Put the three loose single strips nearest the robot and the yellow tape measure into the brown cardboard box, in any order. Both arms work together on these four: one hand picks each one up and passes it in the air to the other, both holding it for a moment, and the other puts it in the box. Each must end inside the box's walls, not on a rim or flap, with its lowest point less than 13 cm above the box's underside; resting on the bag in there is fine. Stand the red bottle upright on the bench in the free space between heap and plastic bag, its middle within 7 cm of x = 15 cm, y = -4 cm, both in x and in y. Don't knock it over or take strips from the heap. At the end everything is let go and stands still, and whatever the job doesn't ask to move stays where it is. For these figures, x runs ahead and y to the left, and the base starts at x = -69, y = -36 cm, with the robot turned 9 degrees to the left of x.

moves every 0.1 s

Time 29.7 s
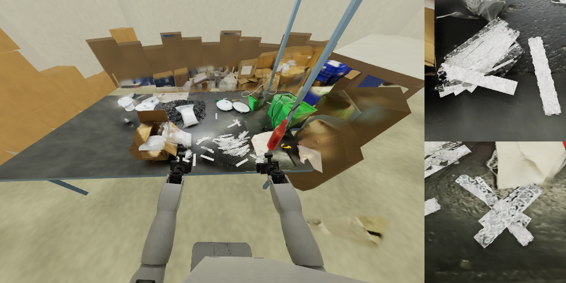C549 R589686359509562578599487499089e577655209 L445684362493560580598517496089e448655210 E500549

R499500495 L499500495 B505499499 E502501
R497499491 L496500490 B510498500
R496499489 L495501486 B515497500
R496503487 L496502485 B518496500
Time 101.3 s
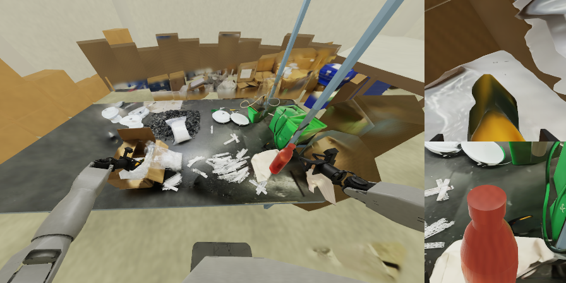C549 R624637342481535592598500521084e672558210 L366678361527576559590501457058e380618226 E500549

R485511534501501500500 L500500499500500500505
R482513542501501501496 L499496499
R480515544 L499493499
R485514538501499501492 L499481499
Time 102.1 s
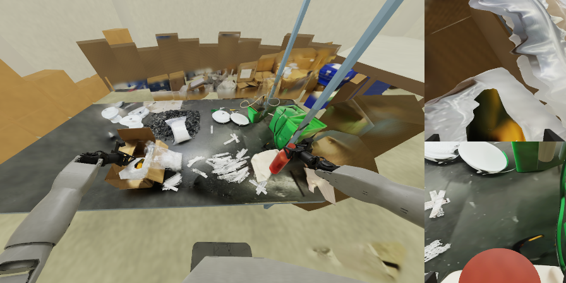C549 R617645365481534592598501520067e666577226 L365657359527575560591501458061e375612221 E500549

R500501503500500500460 L484460464
R500500501500500500460 L487475460
R501500500500500500460 L489482462e487482466
R501500501500500500460 L493490472e491486476
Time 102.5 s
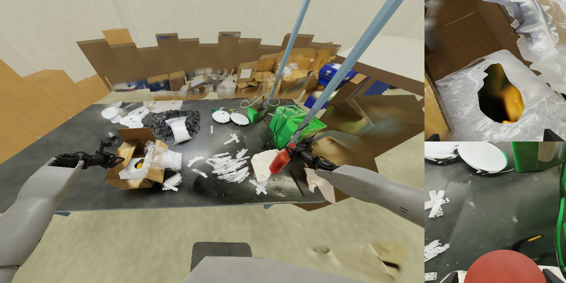C549 R617645365481534592598501520049e666577226 L359647348526576560591501458061e369606211 E500549

R501500501500500499460 L497494482e494490485
R501497500 L499498492
R500494500 L501499498
R500479500 L502499500
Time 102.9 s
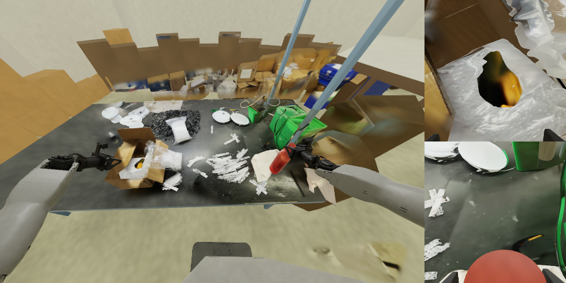C549 R616645365481536591598500520049e666576226 L358646345526576559591501458061e368604207 E500549

R500466500
R496443503503499501490
R491424508506498500490
R465429512507495501490 Le496494499
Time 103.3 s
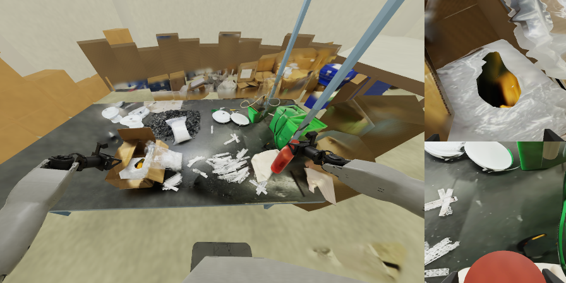C549 R613631364480539590598501521049e668571224 L358645345527576559591501458061e368604207 E500549

R442447512506493501490 Le496493499
R424475508504490501490
R413489504502488503490
R414490505502489503490
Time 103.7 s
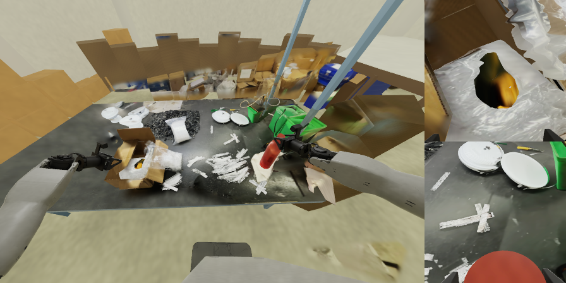C549 R587625366470539587595501533049e665577233 L358645345527576559591501458061e367602207 E500549

R419484508504490502490
R422480511505490502490
R421480510505490502490
R420483508504490502490
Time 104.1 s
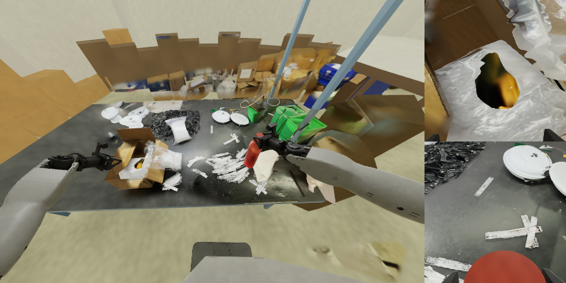C549 R558625369459538583590500544049e656588246 L358645345527576559591501458061e367602207 E500549

R419484507504490503490 Le496493500
R420483508504490503490 Le496492500
R420481508504490502490e462516543
R422481508504490502490e460512543
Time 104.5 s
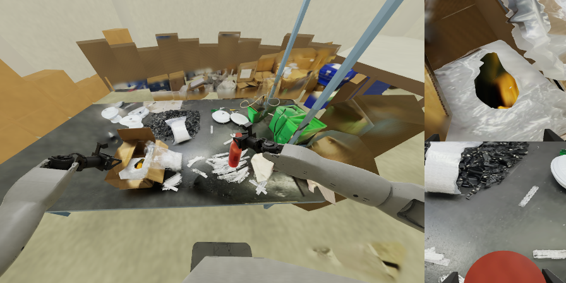C549 R529626370449539576583501556049e643597261 L358645345527576559591501458061e366601207 E500549

R449478507504494503490
R449477508505494503490
R441481508504493502490
R454484508504495502490
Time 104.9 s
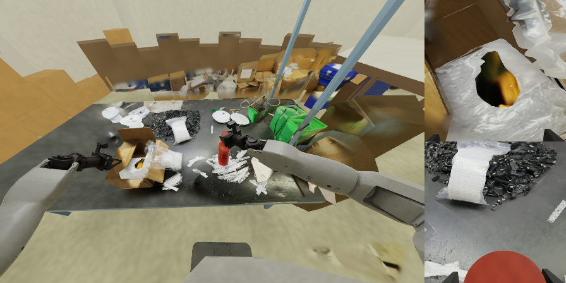C549 R510626373443539573579500562049e631601272 L358645345527576559591501458061e366600207 E500549

R443480503503493504490
R459481501503494504490 Le496493500
R454483507504495502490 Le496493500
R439482506504492502490
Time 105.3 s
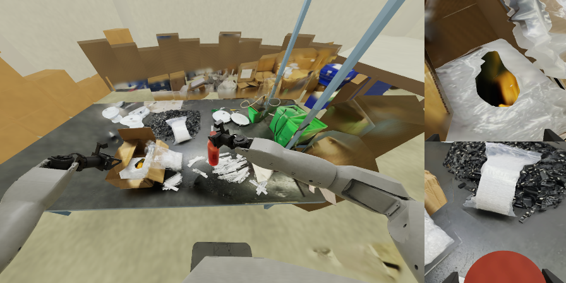C549 R494626374437539568574500568049e620603279 L358645345527576559591501458061e365599207 E500549

R434489506503492503490
R434492502503492504490
R455504500503494504490
R476515502503497503490
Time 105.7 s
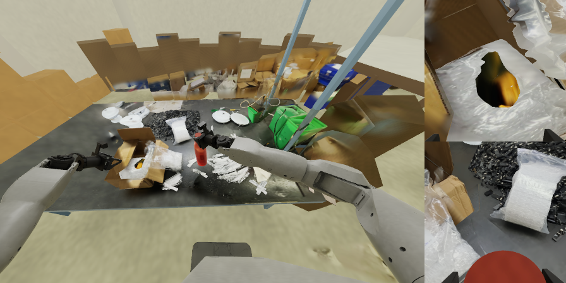C549 R473631374430537561566501575048e605606286 L358645345527576559591501458061e365599207 E500549

R493517505503500503490
R500517506502501502490
R498506503502501503490 Le497494500
R495496502503500503490 Le496493500
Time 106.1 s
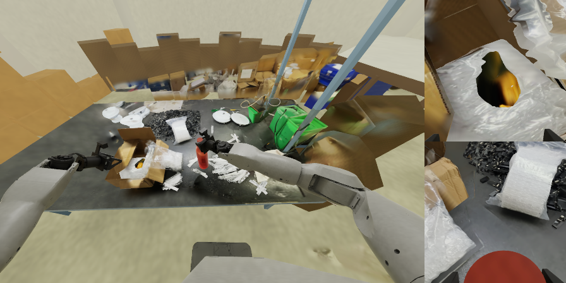C549 R475642375432539563568500573048e604609285 L358645345527576559591501458061e365598207 E500549

R492487501503499504490
R493483502503499504490
R494483502503499504490
R495483502503500503490
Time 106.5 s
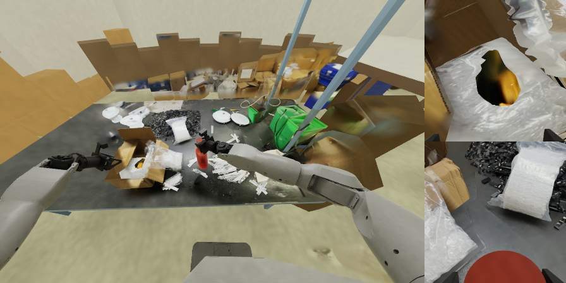C549 R474642375432538562567500574048e604610285 L358645345527576559591501458061e364597207 E500549

R495483502503500503490
R494484502503499503490
R495486502502499503490
R497491502
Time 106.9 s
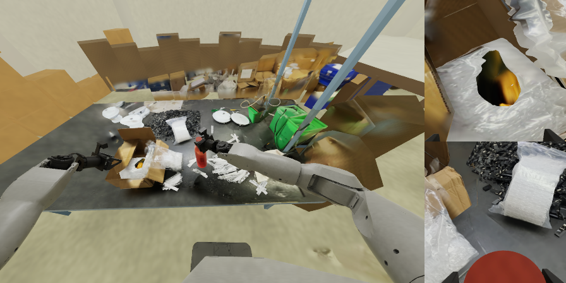C549 R473640376431535563567500574048e603609285 L358645345527576559591501458061e364597207 E500549

R498494501
R499497500
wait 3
R500502500
R500505500
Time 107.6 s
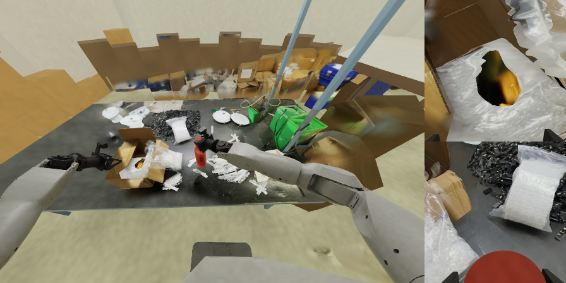C549 R473638376430534563567500574048e603609285 L358645345527576559591501458061e364597207 E500549

R500510500
R500516499
R500518498
R500519496
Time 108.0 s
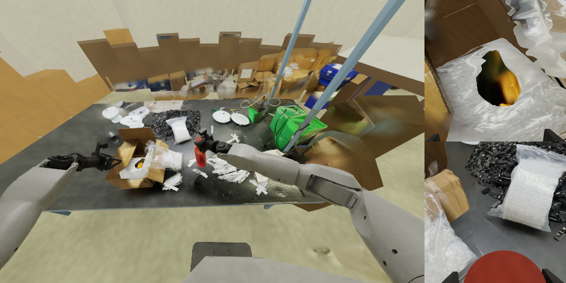C549 R473642377430534563567500574048e602610285 L358645345527576559591501458061e364597207 E500549

R500516496
R500514498
R500511499
R500509498
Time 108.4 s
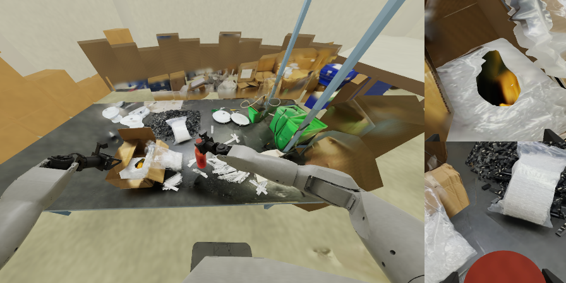C549 R473645377430534563567500574048e602611284 L358645345527576559591501458061e364597207 E500549

R500507497499500499537
R500507497499500499537
R500508497499500499531
R503517495497500497511
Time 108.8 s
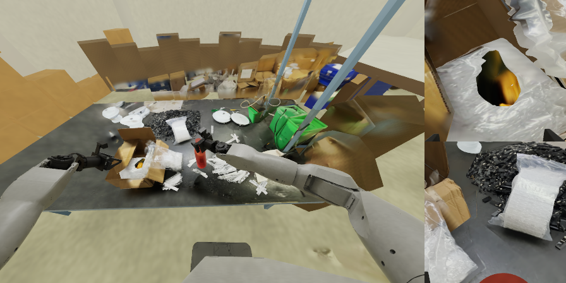C549 R471640378429530564567500574083e601611285 L358645345527576559591501458061e364597207 E500549

R505522494497500496500
R504518495497500497500
R506508495
R508502494
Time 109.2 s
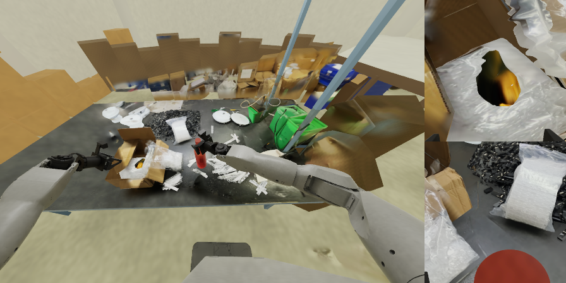C549 R472643376430533563567500575084e603611284 L358645345527576559591501458061e364597207 E500549

R517496486
R526492480
R539488472
R546486469
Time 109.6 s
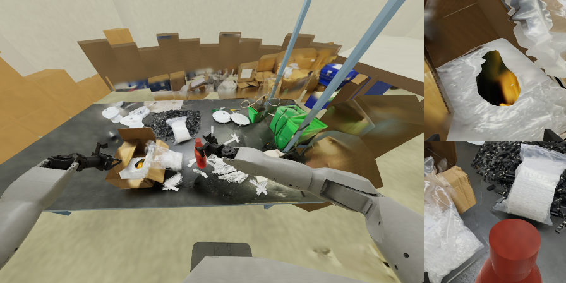C549 R481637366429533563566500575084e613609280 L358645345527576559591501458061e364597207 E500549

R534492478
R529495482
R528492478
R520491478
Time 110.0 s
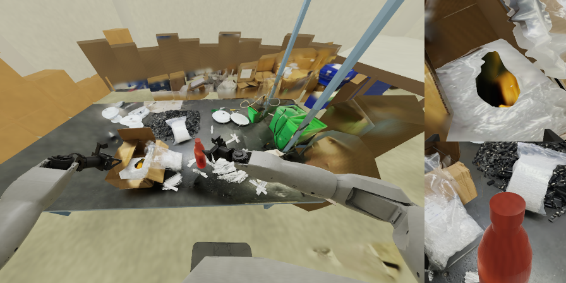C549 R491633357429533563566500575084e625606273 L358645345527576559591501458061e364597207 E500549

R517498491
R509502499
R502502497
R500502497
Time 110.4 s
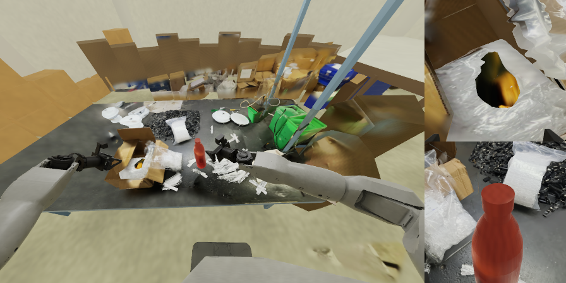C549 R495633356430533563567499574084e629605271 L358645345527576559591501458061e364597207 E500549

R501502499
R500502499
R500502499
R500502499
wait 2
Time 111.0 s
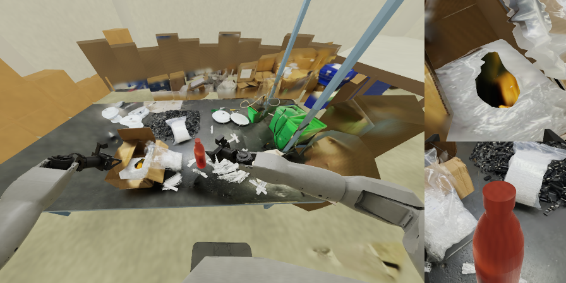C549 R495633356430534563567500574084e629605271 L358645345527576559591501458061e364597207 E500549

hold
hold
hold
hold
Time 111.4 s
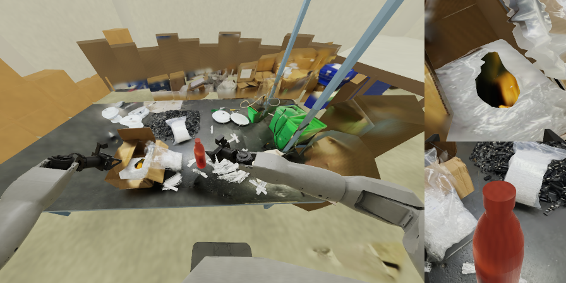C549 R495633356430534563567500574084e629605271 L358645345527576559591501458061e364597207 E500549

hold
hold
hold
hold
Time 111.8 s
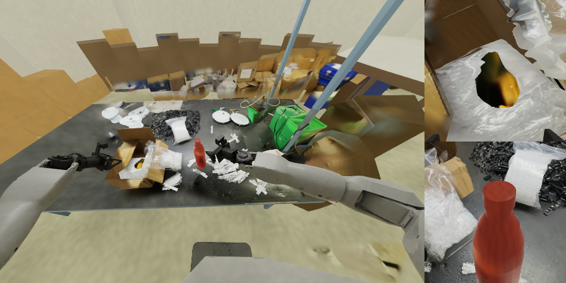C549 R495633356430534563567500574084e629605271 L358645345527576559591501458061e364597207 E500549

hold
hold
hold
hold
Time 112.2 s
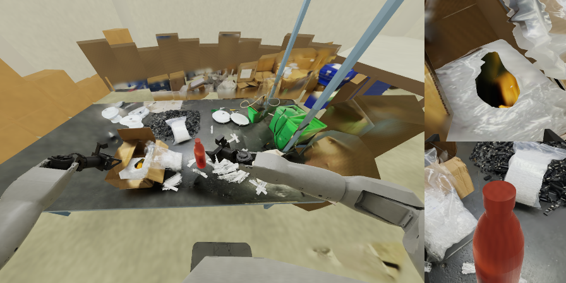C549 R495633356430534563567500574084e629605271 L358645345527576559591501458061e364597207 E500549

done
